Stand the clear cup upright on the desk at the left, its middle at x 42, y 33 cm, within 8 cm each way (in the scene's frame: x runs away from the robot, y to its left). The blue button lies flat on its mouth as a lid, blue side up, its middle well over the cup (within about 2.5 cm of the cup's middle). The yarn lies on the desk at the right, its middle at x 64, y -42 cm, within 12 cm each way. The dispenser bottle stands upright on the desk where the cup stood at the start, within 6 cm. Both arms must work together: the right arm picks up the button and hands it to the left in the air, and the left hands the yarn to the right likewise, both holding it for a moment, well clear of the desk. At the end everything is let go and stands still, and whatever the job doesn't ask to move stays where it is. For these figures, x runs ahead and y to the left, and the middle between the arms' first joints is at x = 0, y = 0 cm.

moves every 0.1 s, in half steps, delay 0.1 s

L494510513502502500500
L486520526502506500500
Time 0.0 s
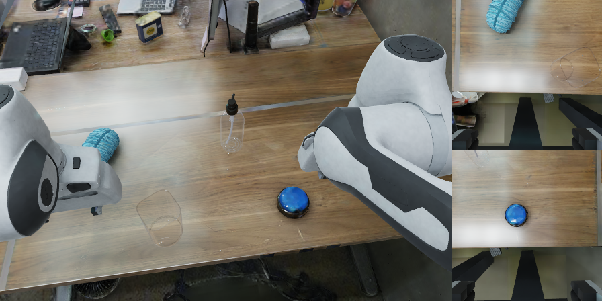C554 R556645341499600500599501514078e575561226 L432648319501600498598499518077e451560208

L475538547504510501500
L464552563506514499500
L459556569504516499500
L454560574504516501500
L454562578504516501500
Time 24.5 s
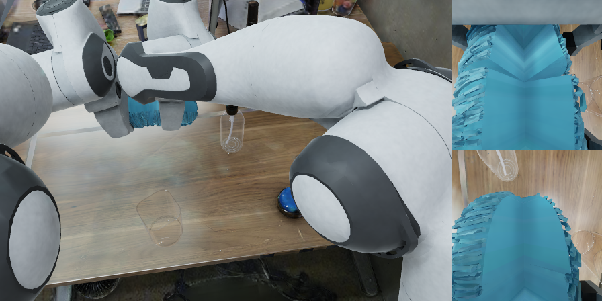C554 R464659390482598496520500402078e541571301 L445658385519598504520500402067e442561273

R503496496
R502496498
hold
hold
hold
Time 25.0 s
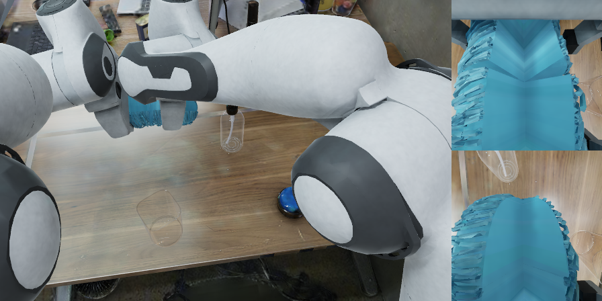C554 R464659390482598496520500402078e541570300 L445658385519598504520500402067e442561273

hold
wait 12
R500500498500500500495
R500500498500500500495
R500500498500500500491
R500500498500500500491
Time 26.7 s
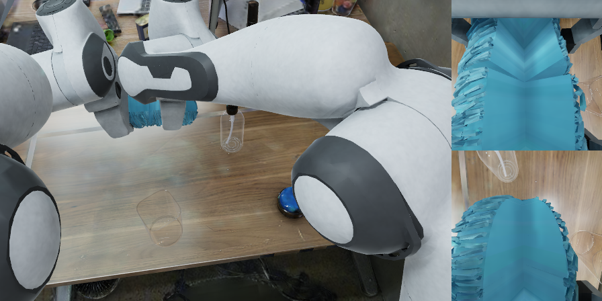C554 R464659390481598496520500402071e541570300 L445657385519598504520500402067e442561273

R500500498500500500491
R500500498500500500491
R500500498500500500495
R500500498500500500495
R500500498500500500495
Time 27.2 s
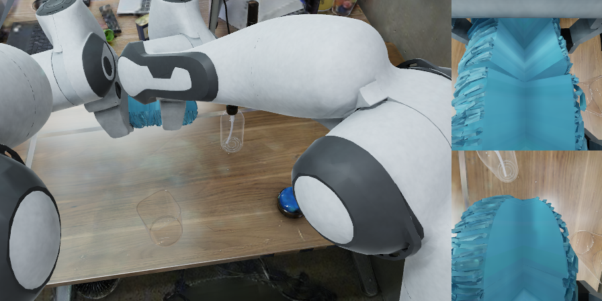C554 R464659390481598496520500402068e541570300 L445657385519598504520500402067e442561273

R500500498500500500506
hold
hold
hold
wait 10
L500500502500500500514
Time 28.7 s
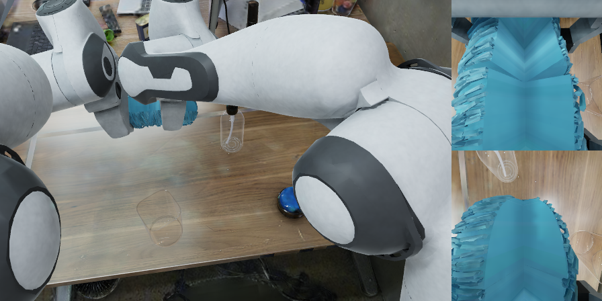C554 R465659390481598496520500402068e541570300 L445657385519598504520500402067e442561273

L500500502500500500512
L500500502500500500508
R501498506
R501498506
R499498506
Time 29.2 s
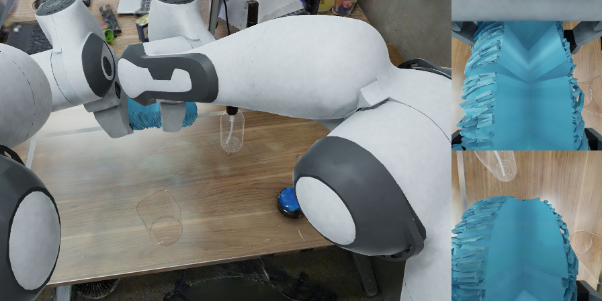C554 R464659389481598496520500402068e541570300 L445657385519598504520500402078e442561273

R499498506
R499498506
R499498506
R499498506
R499498506
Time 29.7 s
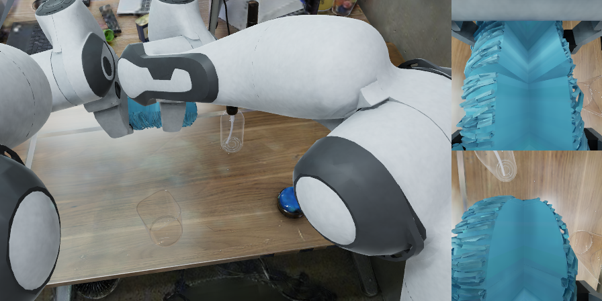C554 R464659389481598496520500402068e541570300 L445657385519598504520500402078e442561273

R499498506
R499498506
R499498506
R499498506
R499498506
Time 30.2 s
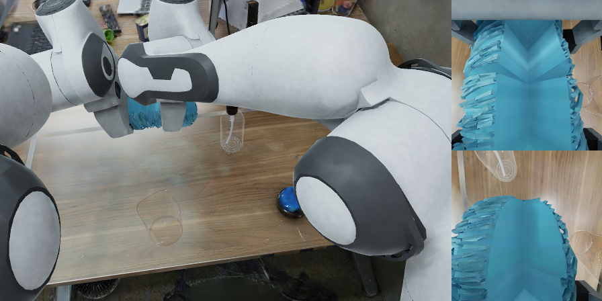C554 R464659389481598496520500402068e541570300 L445657385519598504520500402078e442561273

R499500504
hold
hold
R500502502500500500491
R500504502500500500491
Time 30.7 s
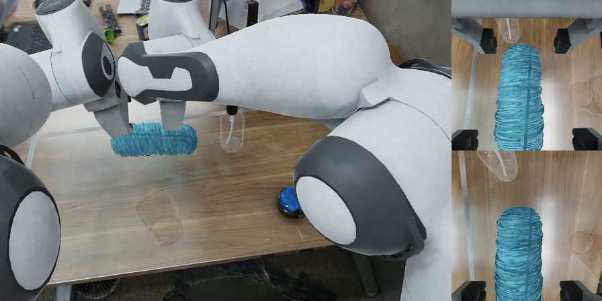C554 R464658389481598496520500402057e541570300 L445657385519598504520500402078e442561273

R500504502500500500491
R500504502500500500491
R500504502500500500491
R500504502500500500491
R500504502500500500491
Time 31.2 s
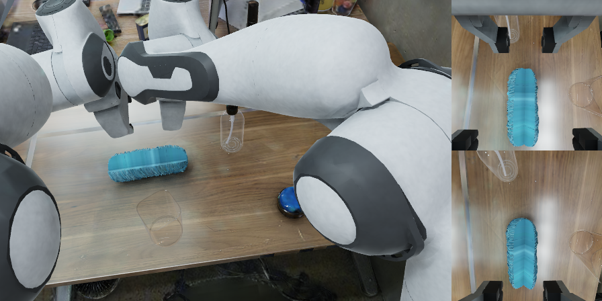C554 R464658389481598496520500402036e541570300 L445658385519598504520500402078e442561273

R500504502500500500491
R500504502500500500493
R500504502500500500491
R500504502500500500493
R500504500500500500496
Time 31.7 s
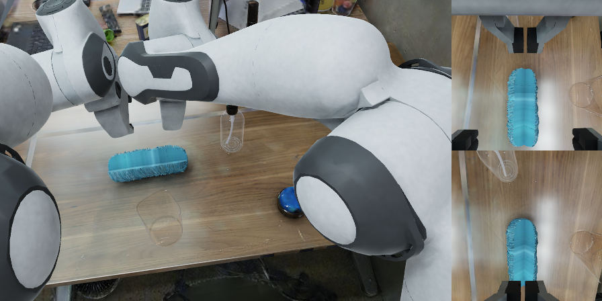C554 R464658390481598496520500402014e541570300 L445658385519598504520500402078e442561273

R498504500500500500494
hold
hold
R498504500500500500496
hold
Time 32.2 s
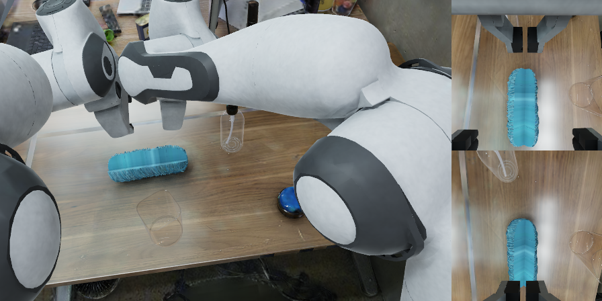C554 R465658390481598496520500402000e541570300 L445658385519598504520500402078e442561273

hold
hold
hold
R498500500500500500506
hold
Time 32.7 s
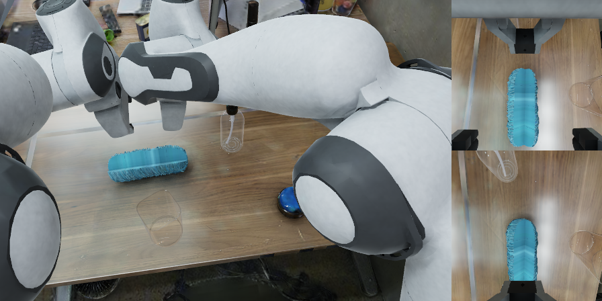C554 R465659390481598496520500402000e541570300 L445658385519598504520500402078e442561273

hold
R502484500500500500540 L494514499
R504470501500500500540 L488530498
R508446501500500500540 L476556498
R514426500498500500540 L465580501
R517424496498500498531 L464580501
R519430493496500497515 L462588500
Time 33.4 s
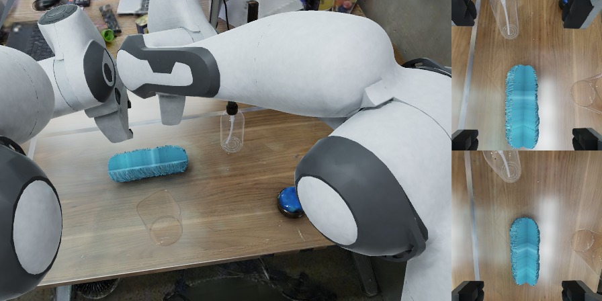C554 R464652391480598498520502402078e542569299 L443666385519598502520498402078e441563277

R520442491 L462590500
R518454491 L460590500
R515468492e501490482 L468568499
R513478492e496492483 L470562497
R511484492 L474554498
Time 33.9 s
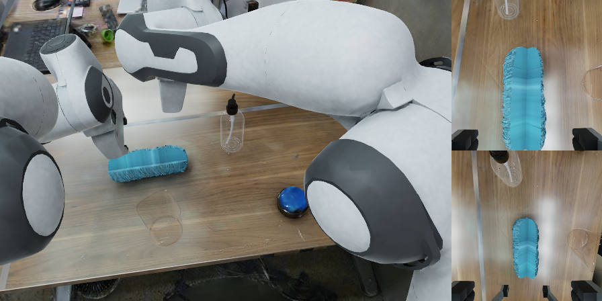C554 R466646392481598498519502402078e543568297 L437680385519598502520498402078e438567284

R506488487 L476550498
R506488487 L478546499
R506488489 L478540499
R508488489 L482530497
R508488489 L484524498
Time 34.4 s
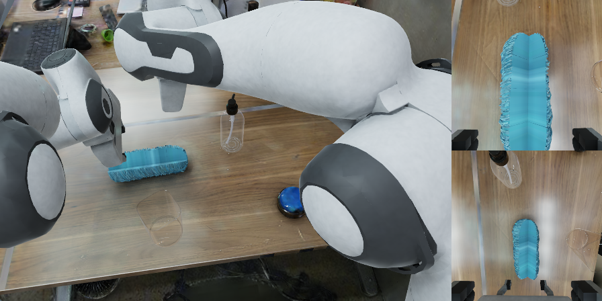C554 R466646392481598498518502402078e542568296 L434688385519598502520498402078e436570288

R508488489 L486522500
R506488489 L486522500
R506488487 L484522500
R506488489 L484524500
R505488491 L484520500
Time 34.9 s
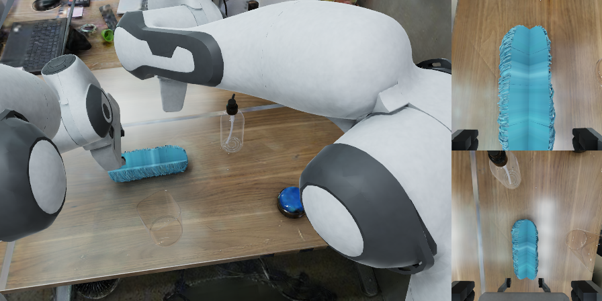C554 R466646391481598497519501402078e542568296 L433690385519598502520498402078e435571289

R505490491e494496487 L488514500
R505490493e494496487 L490510500
R503490492 L492506501
R502490490 L492504501
R503492492 L492504501
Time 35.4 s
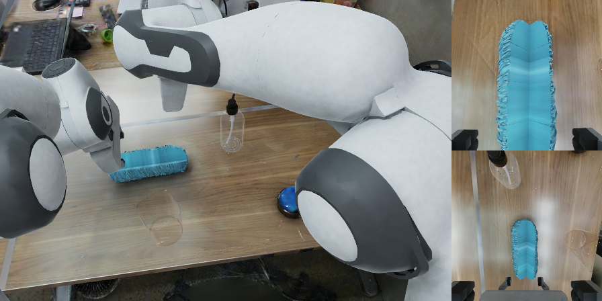C554 R466645391481598497519501402078e541567295 L433692385519598502520498402078e435572290

R505492493 L492504501
R505492493 L492504499
R505492493 L496504497
R505492493 L499502496
R505492493
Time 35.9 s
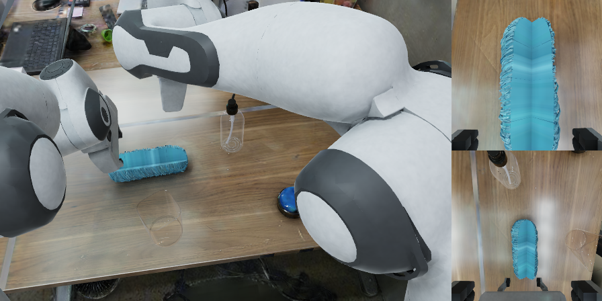C554 R466645391481598497519501402078e541567295 L431693386519598504520500402078e435572290

R503492494
R503494496
R501496496
hold
hold
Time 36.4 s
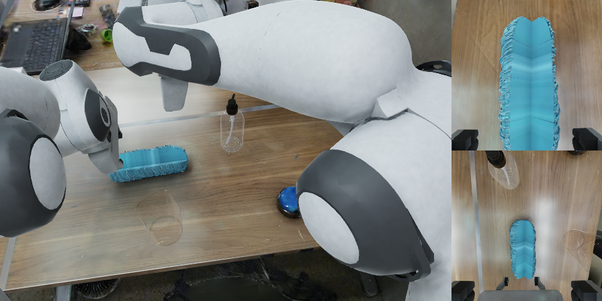C554 R467644390482598496520500402078e541567295 L431693385519598504520500402078e435573290

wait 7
L505514497
L509532495500498500500
L511550496
L514564498
L514568502
L513566506
L513562510
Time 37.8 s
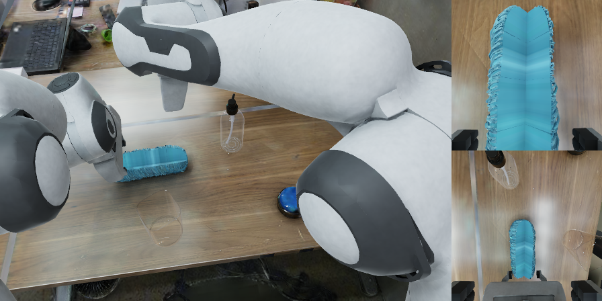C554 R467644390482598496520500402078e541567295 L433701383518598504520500402078e434575293

L512558512
L510544514
L510540516
L509538518
L509536518
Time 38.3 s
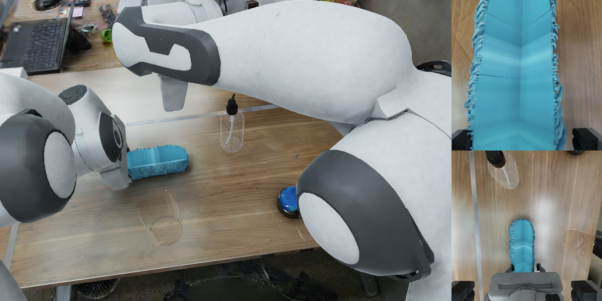C554 R467644390482598496520500402078e541567295 L434707383518598504521500402078e434578296

L509534518
L509534518
L509534518
L509536518
L511536518
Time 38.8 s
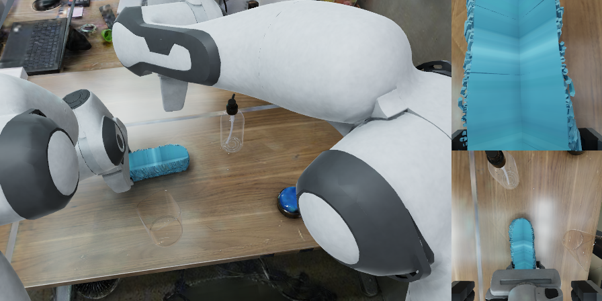C554 R467644390482598496520500402078e541567295 L435711383518598504521500402078e434580298

L509532518
L507526519
L507522519
L506518517
L506516517
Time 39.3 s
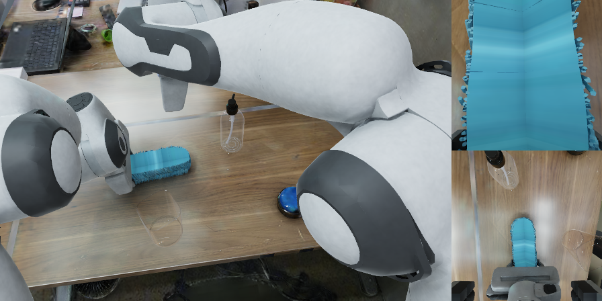C554 R467644390482598496520500402078e541567295 L435713383518598504521500402078e434581299

L506516517498498498494
L506516517498500498494
L506516517498500498489
L506516517498500498489
L506516515498498498489
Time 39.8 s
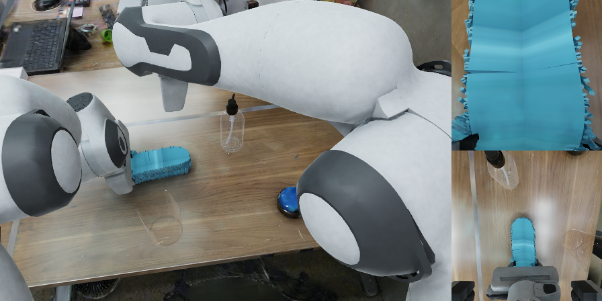C554 R467644390482598496520500402078e541567295 L435713383518598504521500402066e434581299

L506516515498500498489
L506516513498500498489
L506516511498500498494
L506514511498500498494
L506514511498500498494
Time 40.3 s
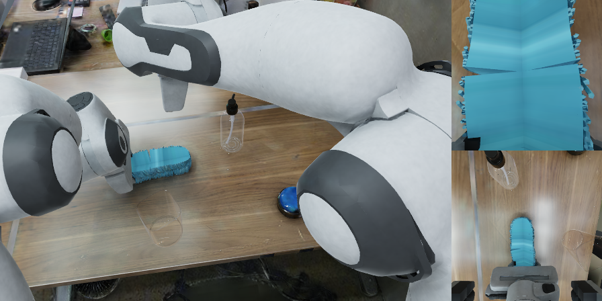C554 R467644390482598496520500402078e541567295 L435713384518598504521501402062e434581300

L504514511498500498504
L505514509
L505514509
L505514509
L505514509
L505514509
L505514509
L503514507
L502514502
L502514500
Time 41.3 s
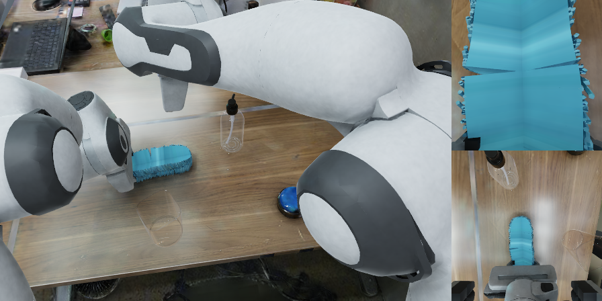C554 R467644390482598496520500402078e541567295 L436713385518598505520501402062e434582300

L502514500
L502514500
L502514500
L502514500
L502514500
L502502500
L502490500
L502474500
L500456498
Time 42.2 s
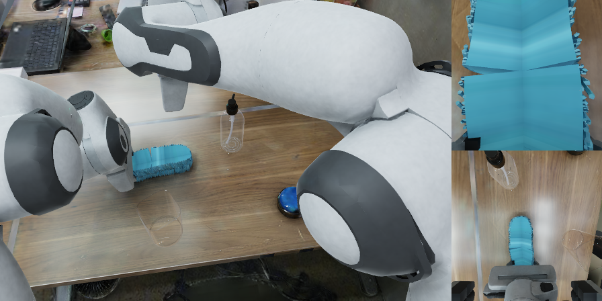C554 R467644390482598496520500402078e541567295 L436713385518598505520501402062e434582300

L500446498
L499438496
L499446494
L497458491
L498472490
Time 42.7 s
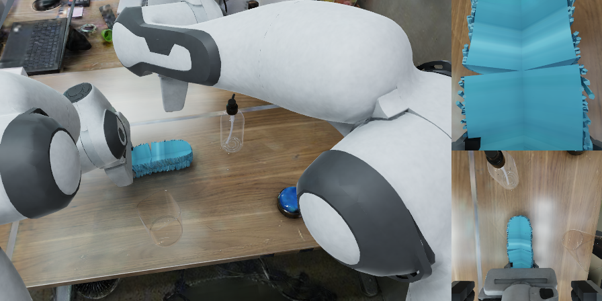C554 R467644390482598496520500402078e541567295 L436707386519598505519501402062e434580298

L498478488
L498480488
L498480488
L498480488
L498480488
L498482490
L498484490
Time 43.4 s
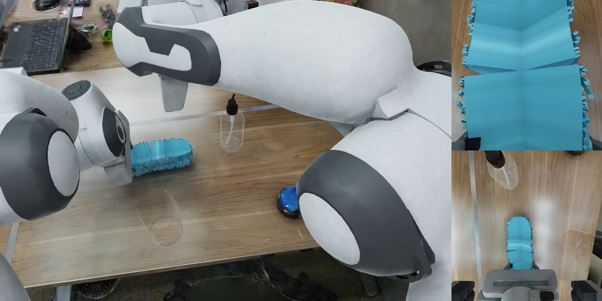C554 R467644390482598496520500402078e541567295 L436706386519598504520500402061e434579297

L499490492
L499496494
L501498496
hold
hold
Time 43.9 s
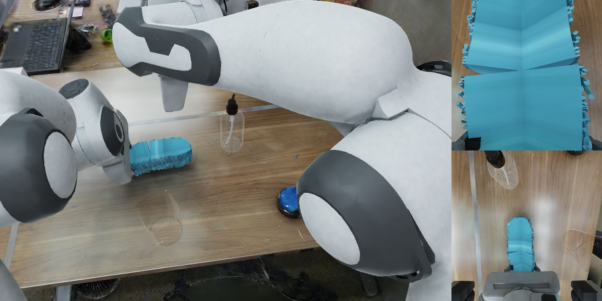C554 R467644390482598496520500402078e541567295 L436705385519598504521500402061e434577295

hold
L502482498
L504464499
L512424500
L518392499
L523362497
L527346496
L525346494
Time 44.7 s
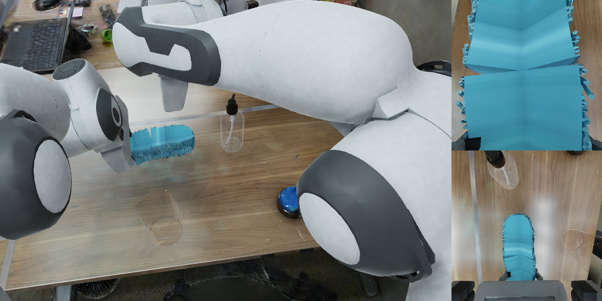C554 R467644390482598496520500402078e541567295 L439689386520598504521499402061e436571289

L526354492501502504500
L521386495
L517414496
L510454502
L505482505
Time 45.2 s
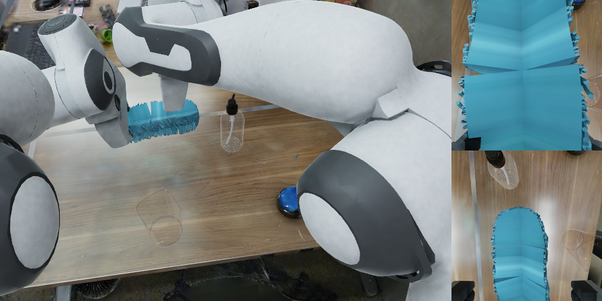C554 R467644390482598496520500402078e541567295 L443665385520598504520500402061e440563276

L503500507
L503506509
L503504509
L502504510
L502504510
L502504510
L502504510
L502504510
L502504510
L500504510
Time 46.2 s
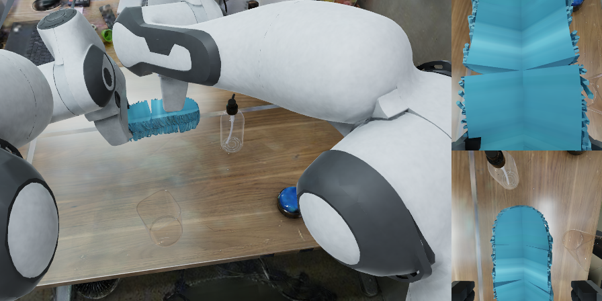C554 R467644390481598496520500402078e541567295 L444663384519598504520500402061e441562275

L498504510
L497504510
L497502508
L497500506
hold
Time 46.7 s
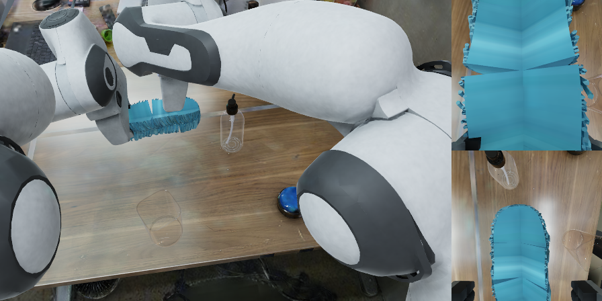C554 R467644390482598496520500402078e541567295 L444664385519598504520500402061e441562276

hold
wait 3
R506516503
R509532505
R513552506
R515566508
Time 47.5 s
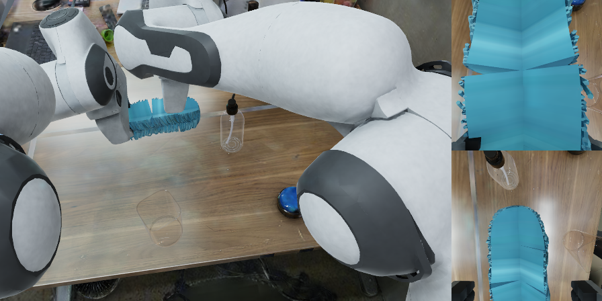C554 R468646390482598496519500402078e541567295 L444664386519598504520500402061e441563276

R509566509
R505562509
R497554508
R493548505
R493532505
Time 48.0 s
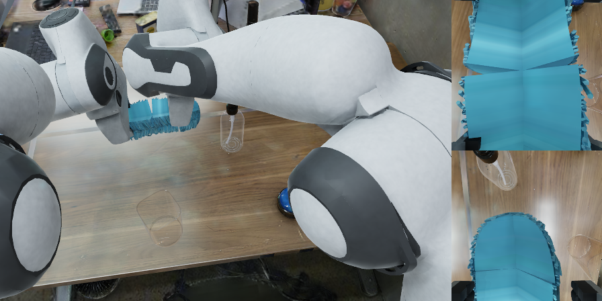C554 R469658391482598496518500402078e540569297 L444664386519598504520500402061e441563276

R491530503
R490528502
R488528502e481512503
R488526500e479512503
R490526500
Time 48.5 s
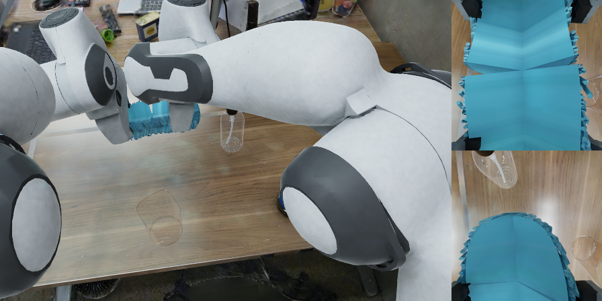C554 R468662391481598497518500402078e538570298 L444664386519598504520500402061e441563276

R490526498
R492528499
R492530499
R494526499
R494520499
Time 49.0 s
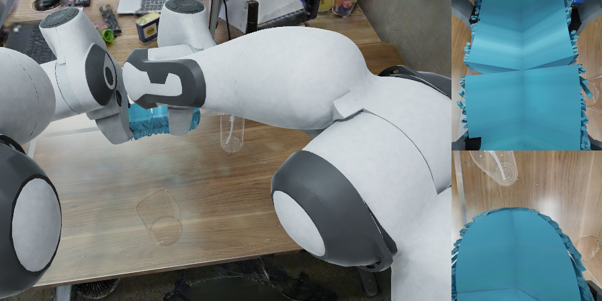C554 R468665391481598497518500402078e536571298 L444664386519598504520500402061e441563276

R494514499
R494510499
R496510499
R496510499
R496510499
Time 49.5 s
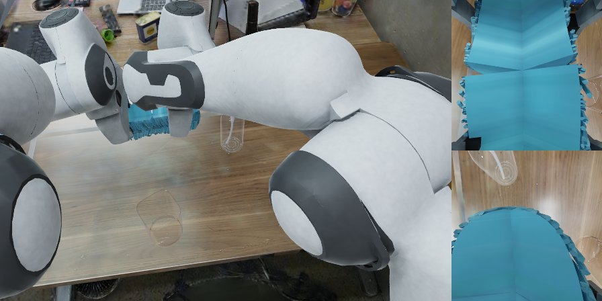C554 R468665391481598497519500402078e536571298 L444664386519598504520500402061e441563276

R496510499
R496510499
R496508499
R496506499
R496504501
